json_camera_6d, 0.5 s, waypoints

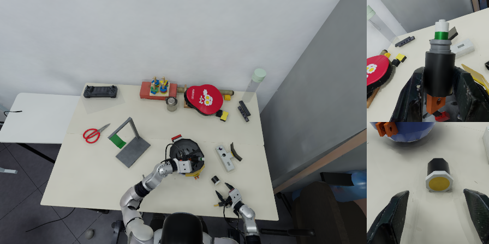R 198 342 993, -57 -48 66, 80 -50 32, 61. L 56 174 905, 88 -17 45, 19 98 1, 28. Camera 1061, 2 -49 -87
{"right": {"position": [0.198, 0.342, 0.993], "rotation": [-0.176, -0.716, -0.676, 0.801, -0.504, 0.325], "gripper": 0.061}, "left": {"position": [0.056, 0.174, 0.905], "rotation": [0.443, -0.073, -0.894, 0.188, 0.982, 0.012], "gripper": 0.028}}

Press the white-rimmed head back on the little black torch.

{"right": {"position": [0.183, 0.324, 1.019], "rotation": [-0.174, -0.716, -0.676, 0.817, -0.488, 0.307], "gripper": 0.062}, "left": {"position": [0.056, 0.174, 0.905], "rotation": [0.442, -0.072, -0.894, 0.188, 0.982, 0.014], "gripper": 0.014}}
